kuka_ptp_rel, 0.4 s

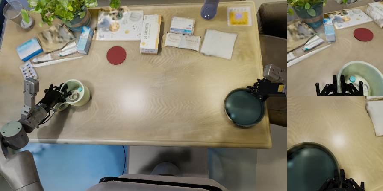R joints 9 59 -28 -76 20 0 60, 373 -332 24, 23 63 -74, 93 -36 -1, 6. L joints 25 23 -34 -101 -8 23 -50, 388 407 73, 80 -30 -53, -35 -94 -1, 9. Camera 144 -2 865, 24 10 -96, 0 -99 -10

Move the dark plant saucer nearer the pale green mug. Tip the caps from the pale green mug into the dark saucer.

R: PTP_REL {A1 5.34, A2 -2.84, A3 -0.29, A4 -6.49, A5 3.02, A6 18.46, A7 0.07}
R: GRIP(0.0)
L: PTP_REL {A1 -4.80, A2 6.23, A3 5.84, A4 -2.61, A5 -0.64, A6 3.93, A7 -5.88}
L: GRIP(0.0)
